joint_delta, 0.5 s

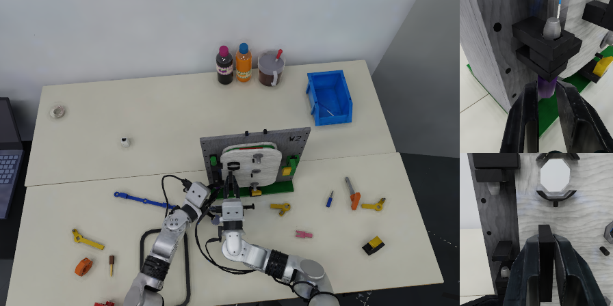R joints -56 -11 61 17 40 -7 -67, 414 11 176, 99 -3 14, -3 -100 -1, 10. L joints -48 35 -33 21 -41 20 -19, 426 55 89, 68 -64 -35, -68 -73 0, 14. Camera 79 22 1017, 44 -2 -90, -8 -100 -2

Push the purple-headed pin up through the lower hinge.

R500500500500500500500490 L500501499491497517510494
